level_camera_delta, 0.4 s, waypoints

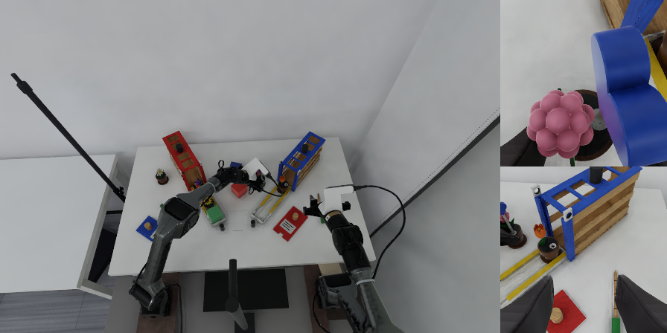R 217 805 411, -10 56 82, 99 0 12, 45. L 18 995 600, 51 77 37, 59 -1 -81, 45. Camera 1032, -2 83 56, 100 2 0

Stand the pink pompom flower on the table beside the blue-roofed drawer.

R500500500500500500499 L499498508503497499497
